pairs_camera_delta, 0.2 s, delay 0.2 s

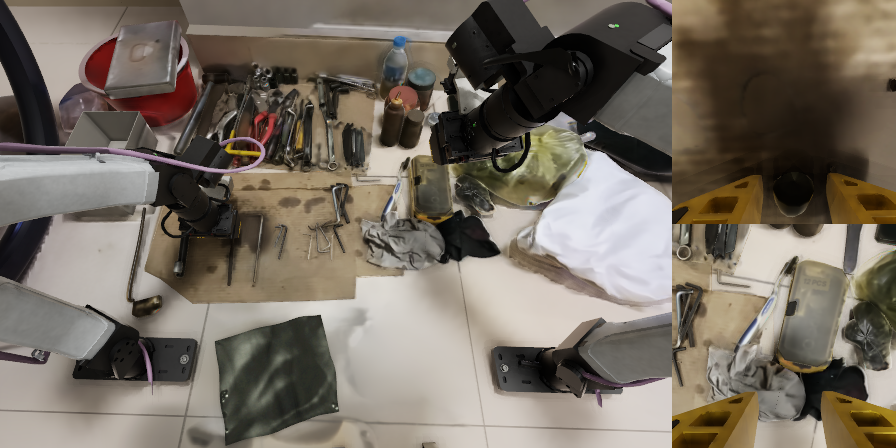R 184 -116 491, -6 5 100, 99 -16 6, 31. L -243 15 667, 1 34 94, 100 2 -2, 33. Camera 617, -1 -46 -89

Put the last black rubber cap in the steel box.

R: position x=+0 y=+0 z=+0 grip=-1 | L: position x=+0 y=+0 z=+0 rotation rx=+0.0 ry=-0.1 rz=+0.0 grip=-20
